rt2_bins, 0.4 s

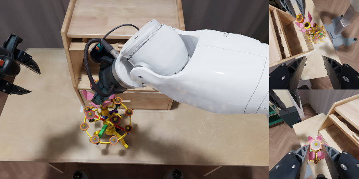R 394 46 390, 30 53 -80, 87 -50 -1, 34. L 393 218 419, 17 -30 -94, -88 39 -28, 50. Camera 94 -45 861, 52 -1 -85, -1 -100 0

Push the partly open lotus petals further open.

0 128 128 117 128 128 128 255 128 128 128 129 128 128 110
